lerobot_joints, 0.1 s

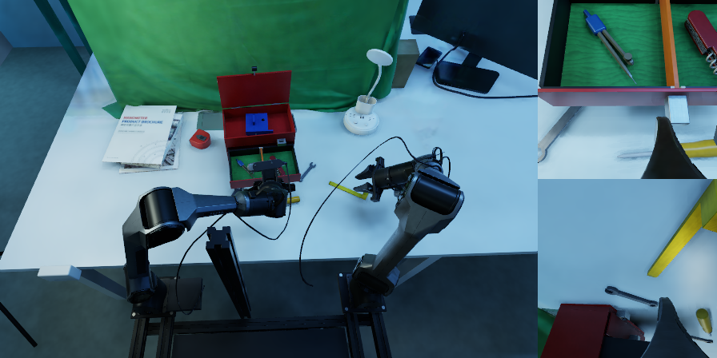R joints -32 101 -53 46 60 41, 311 -330 78, 28 55 -79, -95 26 -16, 36. L joints -72 111 -78 52 61 -102, 282 -31 122, 67 7 -74, 12 -99 1, 35. Camera -199 -25 914, 54 -1 -84, -2 -100 0
{"right_j1.pos": -31.6, "right_j2.pos": 100.7, "right_j3.pos": -53.4, "right_j4.pos": 45.6, "right_j5.pos": 60.4, "right_j6.pos": 41.1, "right_grip.pos": 36, "left_j1.pos": -72.4, "left_j2.pos": 111.3, "left_j3.pos": -77.7, "left_j4.pos": 51.7, "left_j5.pos": 60.5, "left_j6.pos": -101.8, "left_grip.pos": 35}

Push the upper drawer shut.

{"right_j1.pos": -39.3, "right_j2.pos": 105.2, "right_j3.pos": -53.8, "right_j4.pos": 47.6, "right_j5.pos": 63.2, "right_j6.pos": 45.9, "right_grip.pos": 36, "left_j1.pos": -72.4, "left_j2.pos": 111.5, "left_j3.pos": -77.5, "left_j4.pos": 51.9, "left_j5.pos": 60.3, "left_j6.pos": -101.7, "left_grip.pos": 36}
